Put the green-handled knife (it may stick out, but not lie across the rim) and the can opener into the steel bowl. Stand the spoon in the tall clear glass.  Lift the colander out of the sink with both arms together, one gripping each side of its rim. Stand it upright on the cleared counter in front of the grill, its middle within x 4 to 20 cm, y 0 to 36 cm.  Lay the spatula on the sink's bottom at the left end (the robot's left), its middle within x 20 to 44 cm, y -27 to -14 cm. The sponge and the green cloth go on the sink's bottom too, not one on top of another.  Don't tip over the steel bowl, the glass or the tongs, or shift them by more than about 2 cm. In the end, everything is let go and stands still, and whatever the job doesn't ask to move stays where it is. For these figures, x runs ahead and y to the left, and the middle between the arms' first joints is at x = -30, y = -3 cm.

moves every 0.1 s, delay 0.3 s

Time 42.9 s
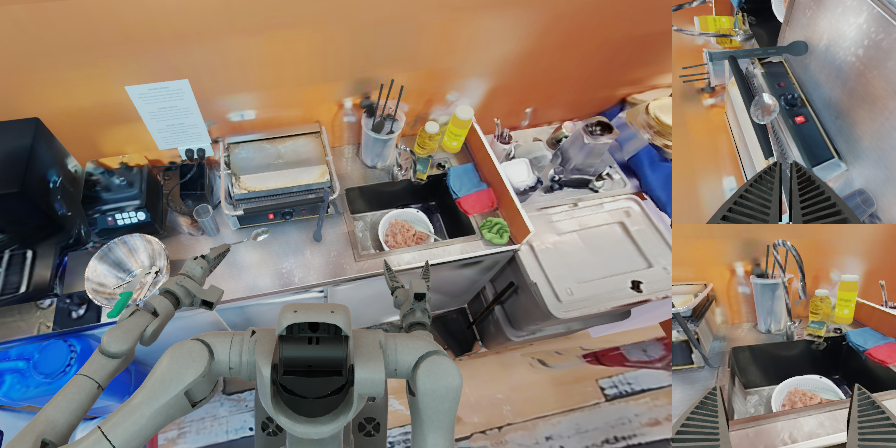C559 R564775375501535594600500499119e542727214 L428761379534546582465587466008e383675239

hold
hold
hold
hold
L494495501502505507492
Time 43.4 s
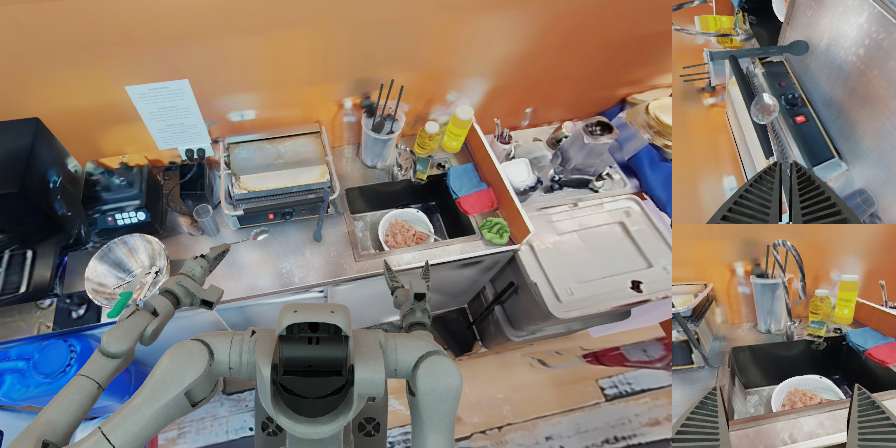C559 R564775375501535594600500499119e542727214 L428761379534546582465587465008e383675238

L488489502503509513492
L485487503503511516492
L486488502503512516492
L487489502503512516492e501498500
L488488502502512516492e500500501
L487486504503512516492
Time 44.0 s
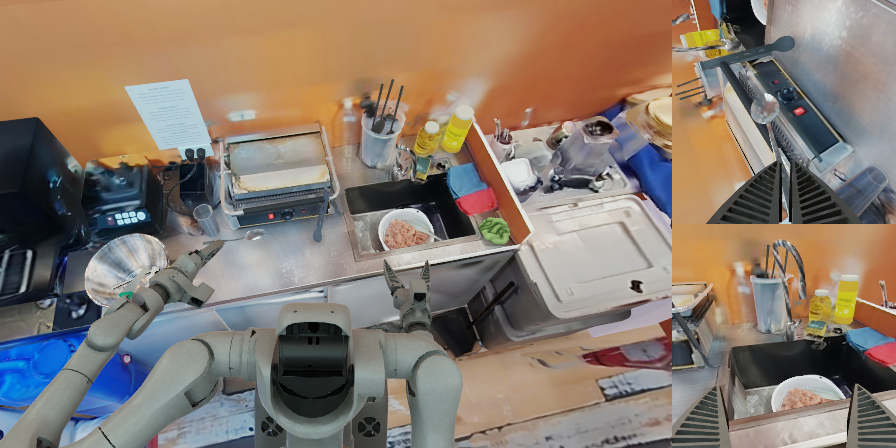C559 R564775375501535594600500499119e542727214 L422756380535550579443579476008e384673239

L487487505503512516492
L488487507503511516492
L489488508503511516492
L490489510502511516492
